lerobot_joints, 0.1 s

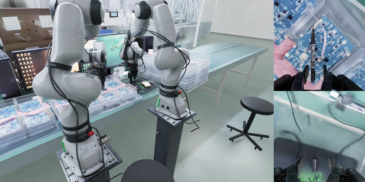R joints 2 24 -11 -134 13 159 -41, 506 -387 28, 2 1 -100, 36 -93 0, 60. L joints -45 25 7 -121 -3 147 -83, 463 -53 76, 3 1 -100, 73 -68 1, 36. Camera -581 424 647, 69 -54 -48, -62 -79 1
{"right_j1.pos": 2.4, "right_j2.pos": 24.5, "right_j3.pos": -10.8, "right_j4.pos": -134.2, "right_j5.pos": 13.1, "right_j6.pos": 158.6, "right_j7.pos": -41.4, "right_grip.pos": 67, "left_j1.pos": -44.6, "left_j2.pos": 25.0, "left_j3.pos": 6.8, "left_j4.pos": -121.4, "left_j5.pos": -2.9, "left_j6.pos": 147.3, "left_j7.pos": -83.4, "left_grip.pos": 40}

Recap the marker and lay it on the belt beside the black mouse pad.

{"right_j1.pos": 3.7, "right_j2.pos": 22.8, "right_j3.pos": -12.2, "right_j4.pos": -135.3, "right_j5.pos": 11.6, "right_j6.pos": 157.0, "right_j7.pos": -40.0, "right_grip.pos": 67, "left_j1.pos": -44.7, "left_j2.pos": 23.8, "left_j3.pos": 6.8, "left_j4.pos": -122.0, "left_j5.pos": -2.8, "left_j6.pos": 145.8, "left_j7.pos": -83.2, "left_grip.pos": 41}
